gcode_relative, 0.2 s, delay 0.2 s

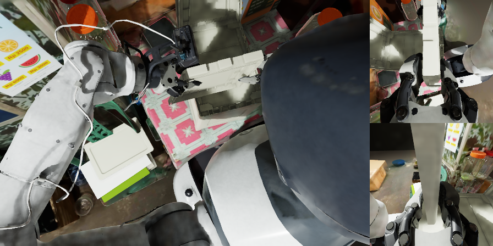R 287 -99 476, 23 97 0, 97 -23 6, 26. L 311 42 559, -16 -81 -57, -97 22 -5, 26. Camera 128 160 1072, 17 -9 -98, -45 -89 0

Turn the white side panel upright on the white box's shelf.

T1 G91 G1 X0.1 Y-0.4 Z0.5 A-0.1 B0.3 C0.0 S0.0
T2 G91 G1 X0.0 Y0.0 Z0.0 A-0.1 B0.3 C0.0 S0.5
